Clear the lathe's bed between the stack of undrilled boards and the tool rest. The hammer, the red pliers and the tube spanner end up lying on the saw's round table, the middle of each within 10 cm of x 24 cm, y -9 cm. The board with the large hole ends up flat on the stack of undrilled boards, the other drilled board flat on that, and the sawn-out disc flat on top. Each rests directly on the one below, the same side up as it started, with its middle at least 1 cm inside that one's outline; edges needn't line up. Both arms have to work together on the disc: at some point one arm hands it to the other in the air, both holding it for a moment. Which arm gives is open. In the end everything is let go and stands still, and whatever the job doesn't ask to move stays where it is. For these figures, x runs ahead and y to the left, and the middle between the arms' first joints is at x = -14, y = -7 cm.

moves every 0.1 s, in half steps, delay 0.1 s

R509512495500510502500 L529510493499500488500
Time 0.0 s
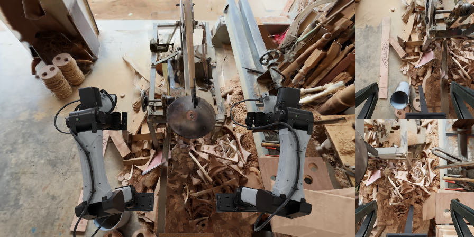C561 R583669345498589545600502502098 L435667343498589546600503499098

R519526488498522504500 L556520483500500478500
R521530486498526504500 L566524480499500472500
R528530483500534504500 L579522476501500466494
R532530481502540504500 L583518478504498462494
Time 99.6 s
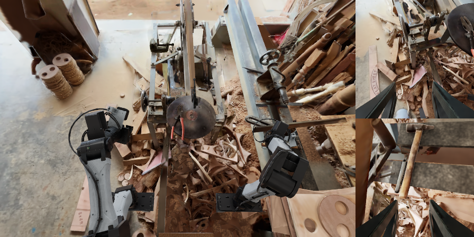C561 R633736344551583523516517403042 L446675341518572567597500474050

R568496543527516493500
R576494550529518489500
R568484549529516489500
R566488545527516489500
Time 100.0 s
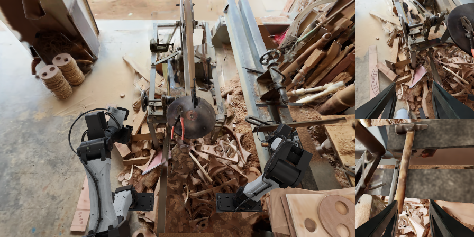C561 R640743344551584520508518402042 L446675341518572567597500474050

R564484544527516489500
R570486545527516489500
R558478542525512490500
R550474541523510488500
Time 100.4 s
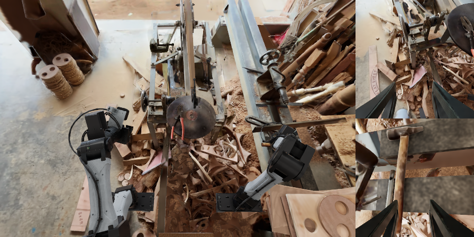C561 R646749344552583518501520402042 L446675341518572567597500474050

R548472543523510488500
R548476541523510488500
R547476535521510490500
R545474535521508490500
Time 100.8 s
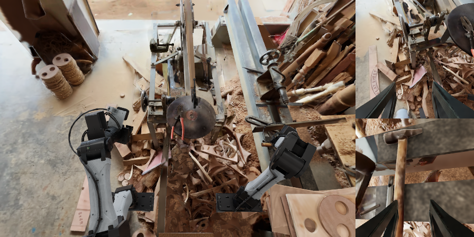C561 R649751345553583517498522402042 L446675341518572567597500474050

R545472536521508490500
R544472538521508488500
R543474536519508490500
R539470536519506490500
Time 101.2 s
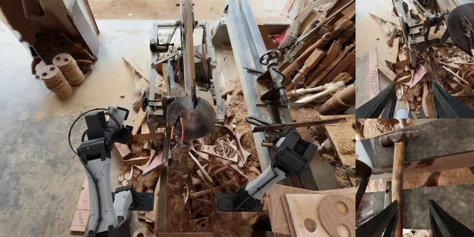C561 R651753345553583516495522403042 L446675341518572567597500474050

R535466536519504490500
R531464533519504488500
R529464535519504488500
R529464535517504490500
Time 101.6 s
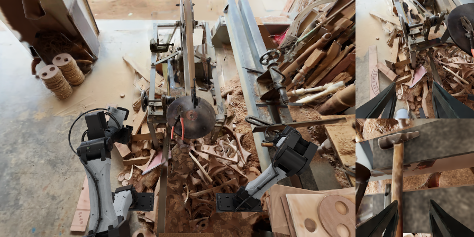C561 R652753345554583516494523403042 L446675341518572567597500474050

R527466533517504490500
R523470528515502491500
R516478520511502493500
R507486511506500497500
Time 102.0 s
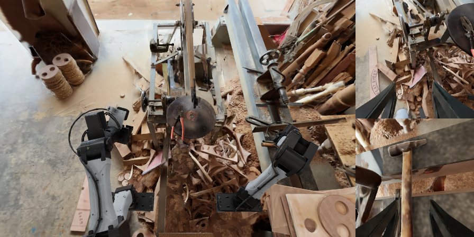C561 R655750348557580520493528404042 L446675341518572567597500474050

R505490507
R502492504
R502494502
R500496500
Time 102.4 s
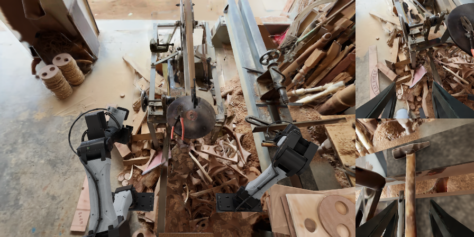C561 R656749349557579521494530405042 L446675341518572567597500474050

R500496500
R500496500
R500496500
R502496500
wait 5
R517520510
R532540517
R540556520
R523562508
R512562503494498503500
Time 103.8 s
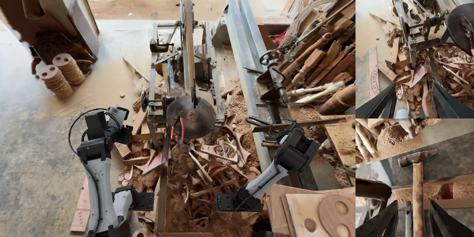C561 R661751352559577523493533406042 L446675341518572567597500474050

R512554505494496503500
R517552510496496502500
R516552506494496501500
R508550501494498503500
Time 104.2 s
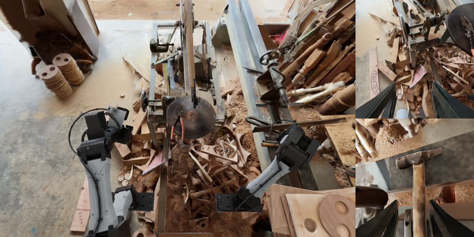C561 R665755354559577523493533406042 L446675341518572567597500474050

R504546498494498503500
R504544498494496503500
R504546496494496503500
R504548498494496503500
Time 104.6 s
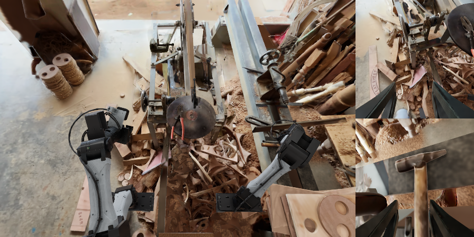C561 R667757355559577523493533406042 L446675341518572567597500474050

R500546496494498503500
R494542495494498503500
R493536493494498503500
R493534493494498503500
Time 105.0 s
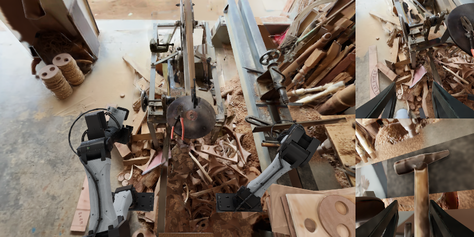C561 R668759356559577523493533406042 L446675341518572567597500474050

R493534493494498503500
R493534493494498503500
R493532493494498503500
R492520495496498504500
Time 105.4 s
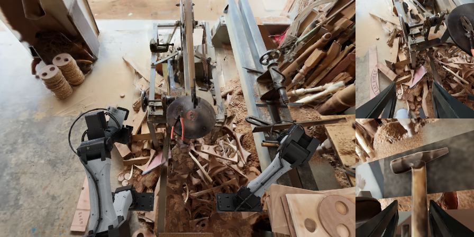C561 R668762356559578522493532406042 L446675341518572567597500474050

R496506498
hold
hold
R500498500500500500460
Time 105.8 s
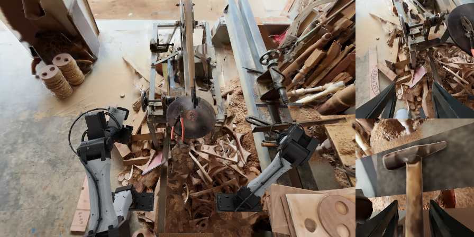C561 R667764355558579521493531405042 L446675341518572567597500474050

R500498500500500500460
R500498500500500500480
R500498500500500500480
R500498500500500500480
R497474494
R493450487
R488430479
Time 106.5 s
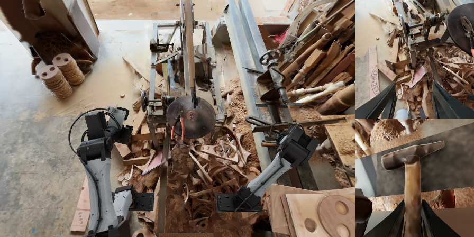C561 R667764355557579521493530405021 L446675341518572567597500474050

R484412474
R492398477505500494490
R494394479507502493490
R499420486507502493490
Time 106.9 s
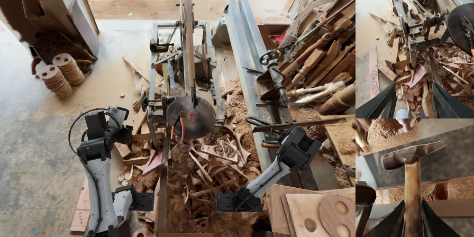C561 R663755350555581520493528404021 L446675341518572567597500474050

R501448492505502494490
R504470496505502494490
R504478496
R506474499505502494490
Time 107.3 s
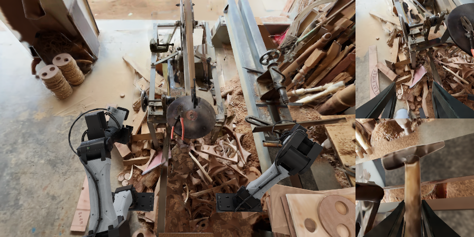C561 R662750349555581520493528404021 L446675341518572567597500474050

R510472503505502494490
R510470503505500494490
R510474505505500494490
R508480505505500494490
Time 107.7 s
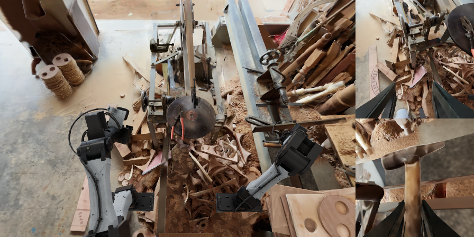C561 R662749349556580520493529405021 L446675341518572567597500474050

R504492502
hold
hold
hold
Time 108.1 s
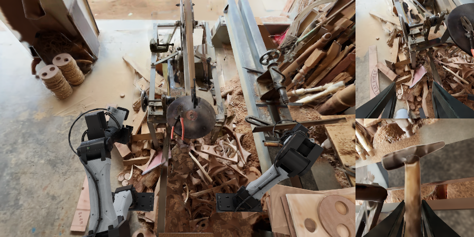C561 R663747349557580521494530405021 L446675341518572567597500474050

R504498504
R502500502
hold
hold
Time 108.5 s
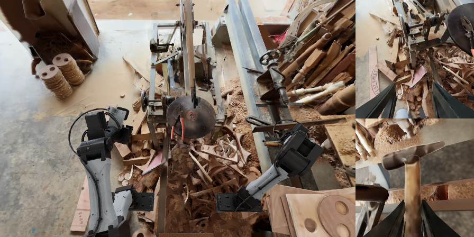C561 R663747349558579522494531405021 L446675341518572567597500474050

hold
R478486500498490502490
R458468498498482502490
R440450500500472500490
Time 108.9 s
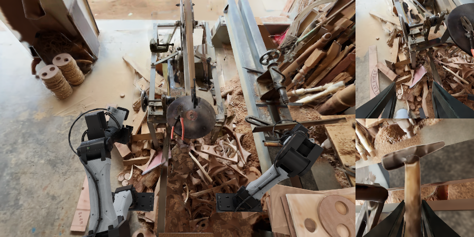C561 R662747348557579522495530405021 L446675341518572567597500474050

R433438504500468500490
R427440511500464502490
R423450511498462504490
R419460504495462508490
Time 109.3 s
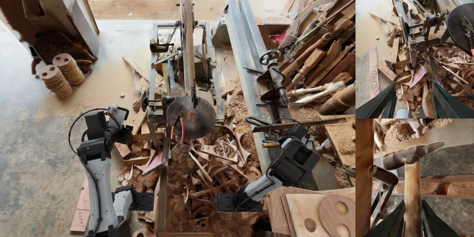C561 R654735348556577531509532406021 L446675341518572567597500474050

R416462500493460507490
R413460502493460507490
R411458501493458507490
R405458503493456507490
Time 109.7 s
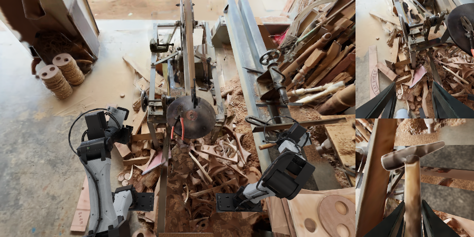C561 R643726348550576541525532409021 L446675341518572567597500474050

R401458502493456509490
R389458503493452509490
R381454505491448509490
R371452506491444509490
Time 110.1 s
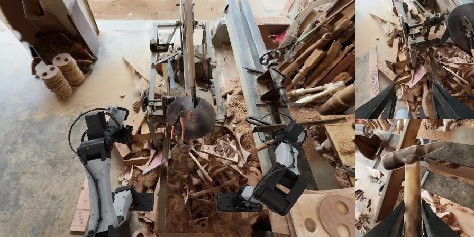C561 R630715349542575550544532416021 L446675341518572567597500474050

R367450507491442509490
R378452510491446509490
R392450514493452507490
R404452515495458506490
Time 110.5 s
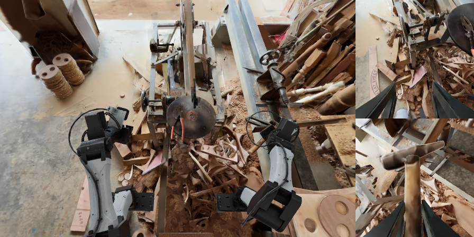C561 R612708350527577558564530430021 L446675341518572567597500474050

R404454515495460506490
R404456515495460506490
R414458516497464506490
R414458516497464506490
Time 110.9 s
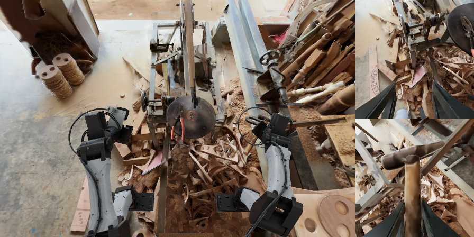C561 R598701353515578561577529443021 L446675341518572567597500474050

R412456516497464506490
R418458514497466506490
R414460518499466506490
R412464518497464506490
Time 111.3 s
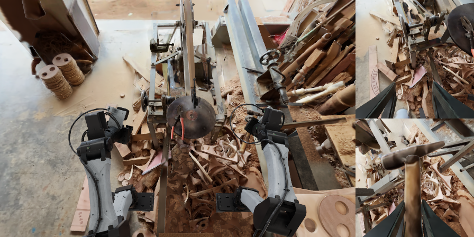C561 R587695355505578563586529457021 L446675341518572567597500474050

R418472516495466506490
R416476520495466506490
R412480522493464505490
R413484522493466505490
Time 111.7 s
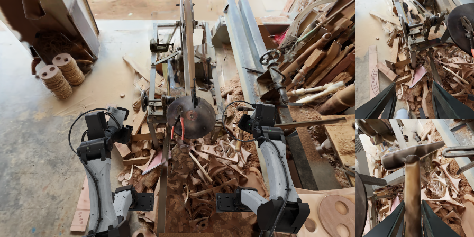C561 R575690358495577563591529472021 L446675341518572567597500474050

R409484525493464505490
R409488525495464506490
R405492527495462506490
R403498529495460506490
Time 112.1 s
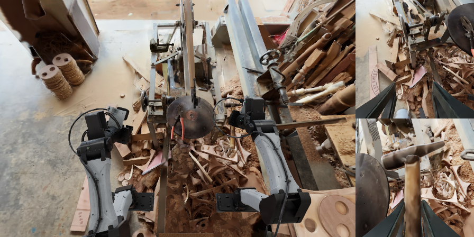C561 R562689361484578560595529487021 L446675341518572567597500474050

R400502533495460506490
R400504535497460506490
R398506536499460506490
R400504538501460506490
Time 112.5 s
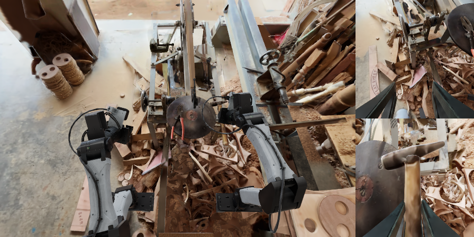C561 R549691365474580554596528504021 L446675341518572567597500474050

R406500539501464506490
R418504534501472508490
R431508527501480508490
R442512522501484508490
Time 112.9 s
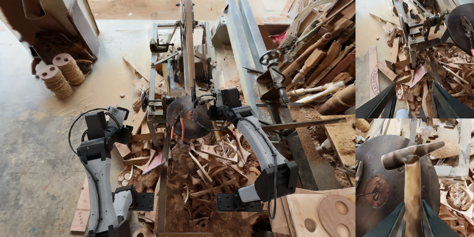C561 R538693370467580549594528518021 L446675341518572567597500474050

R450510519501488506490
R454508520501490506490
R458508516501490506490
R462508516499492506490
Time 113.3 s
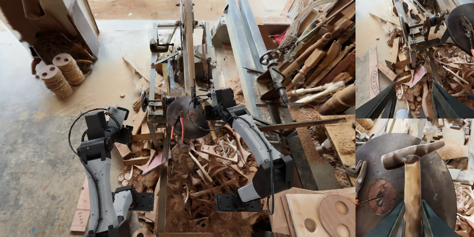C561 R533696372464580548593528522021 L446675341518572567597500474050

R466510515499494506490
R466510515497494506490
R467510513497494506490
R471508511497494506490
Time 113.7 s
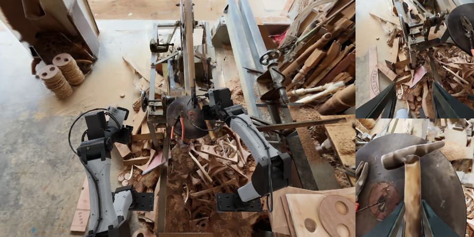C561 R531697373463580548593528524021 L446675341518572567597500474050

R475502510497496506490
R477500508499496506490
R477500508497496506490
R477500508497496506490
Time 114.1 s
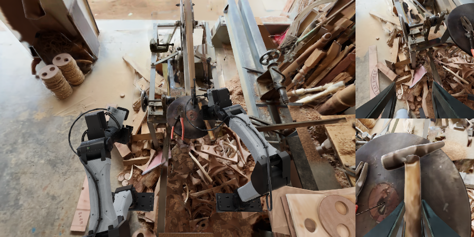C561 R530698373463579548593528524021 L446675341518572567597500474050

R479502506497496506490
R482500504497496506490
R486500501497496506490
R490500499
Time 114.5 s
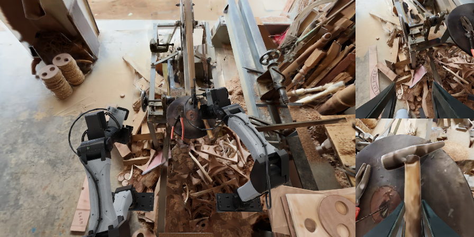C561 R528698374462579548592529526021 L446675341518572567597500474050

R494500497
hold
hold
hold
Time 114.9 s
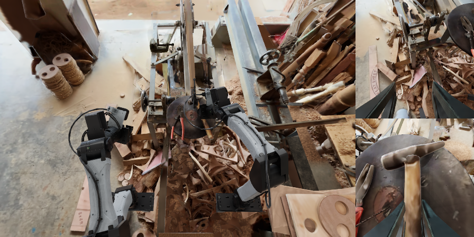C561 R527698374460579547591531526021 L446675341518572567597500474050

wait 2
R502500500500502498514
R502500500500502498512
R502500500500502498511
R505510494
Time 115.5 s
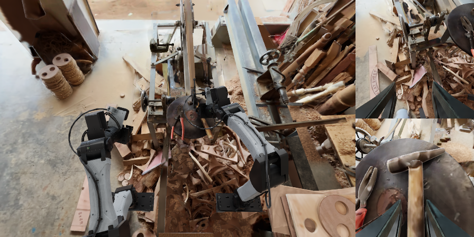C561 R526696375459577548591532527033 L446675341518572567597500474050

R509518491494500495500
R509518491494500495500
R528480481494502495500
R549442471494504495500
R570436463496512498500
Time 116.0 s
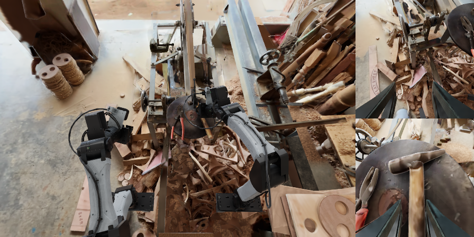C561 R527696374459578547591532526033 L446675341518572567597500474050

R588432462500520498500
R589456456500522498500
R589484454494528497500
R591506455490532495500
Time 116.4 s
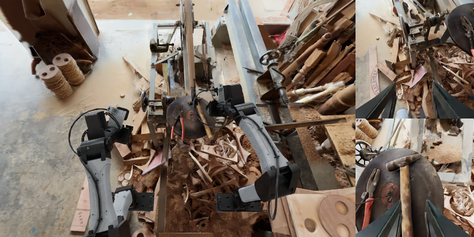C561 R538684371463576553593532518033 L446675341518572567597500474050

R593514455490536495500
R597514457492538495500
R598514459494540497500
R596516463494540497500
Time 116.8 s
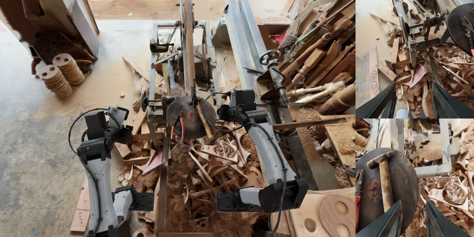C561 R552684365473578557595532502033 L446675341518572567597500474050

R594524467494540497500
R594530467494540497500
R591534471494538497500
R591536475496538498500
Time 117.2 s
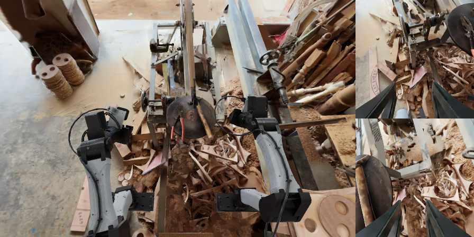C561 R566687360485579560593531482033 L446675341518572567597500474050

R588536480498538496500
R586536482500538496500
R586538484500538496500
R588538486502538496500
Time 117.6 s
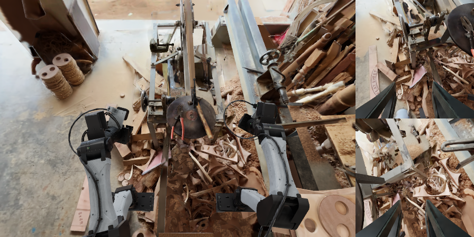C561 R579693357497581559588530464033 L446675341518572567597500474050

R590540487502538496500
R590542489503538494500
R587542490505538494500
R587544490505538494500
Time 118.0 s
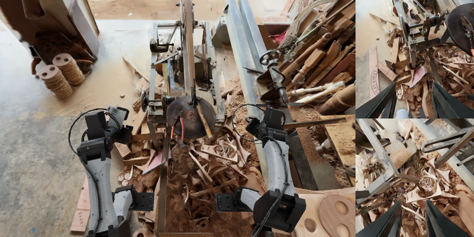C561 R592701354508581557580529448033 L446675341518572567597500474050

R587546492503540494500
R589550495503540494500
R587552496501540494500
R587558494500540496495
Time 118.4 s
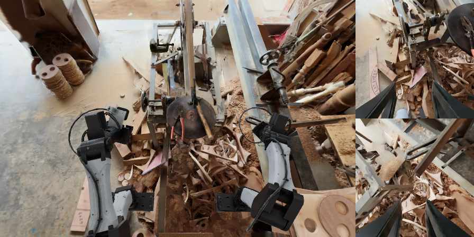C561 R604708353520581555569529434033 L446675341518572567597500474050

R587556496501542494495
R585556496503540494500
R585556496503540494500
R587558496503542494500
